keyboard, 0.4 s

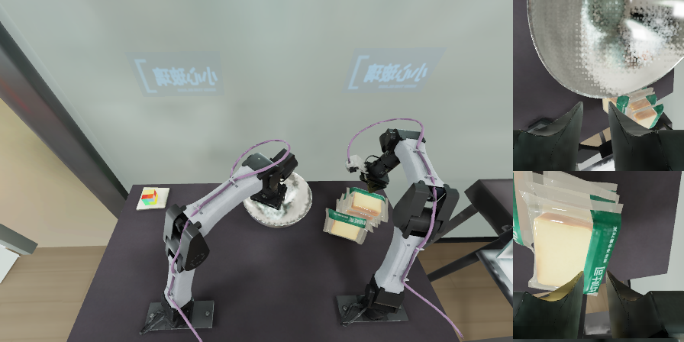R 438 695 518, -27 96 4, 17 0 99, 26. L 75 654 422, 8 95 30, 41 -30 86, 30. Camera 863, 0 75 66, 100 0 0

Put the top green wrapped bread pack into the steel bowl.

R> a74 f22 s45 k11 q2 l4 z27 L> a16 f20 s95 i6 e12 j4 z26
